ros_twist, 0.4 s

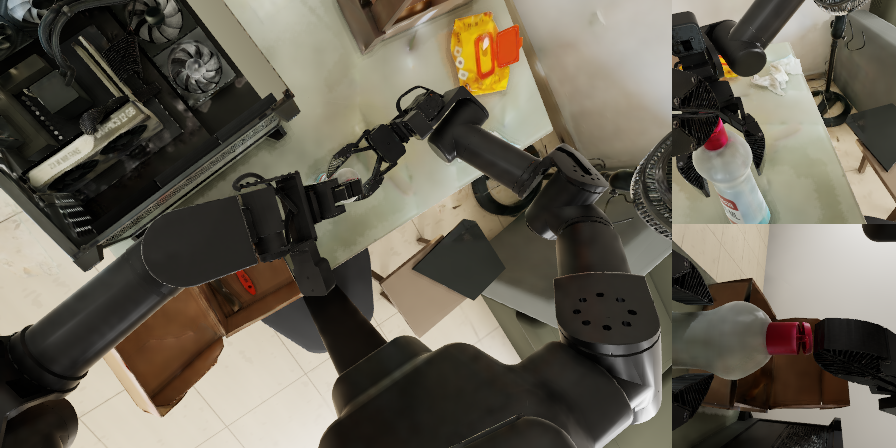R 275 -142 146, -26 95 -17, 97 26 0, 63. L 276 -140 264, -18 -70 -69, 16 67 -72, 0. Camera 361 21 870, -20 -15 -97, -48 -85 24

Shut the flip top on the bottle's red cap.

right_twist: {linear: {x: 0.000, y: 0.000, z: 0.000}, angular: {x: 0.00, y: 0.00, z: 0.00}}
right_gripper: {position: 0.044}
left_twist: {linear: {x: 0.005, y: -0.012, z: 0.000}, angular: {x: 0.00, y: 0.00, z: 0.00}}
left_gripper: {position: 0.000}
